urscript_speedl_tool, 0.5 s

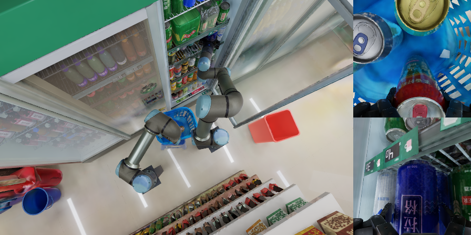R 243 1115 821, 24 34 91, -97 0 26, 76. L -73 1778 332, -1 99 17, -97 -5 23, 66. Camera 2397, 0 98 21, 100 0 0

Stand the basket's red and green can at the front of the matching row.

speedl(in_tool([0.015, -0.006, -0.053, 0.00, 0.00, 0.00]), a=5) # right
rq_move(34) # right
speedl(in_tool([-0.012, 0.000, -0.056, 0.00, 0.00, 0.00]), a=5) # left
rq_move(182) # left
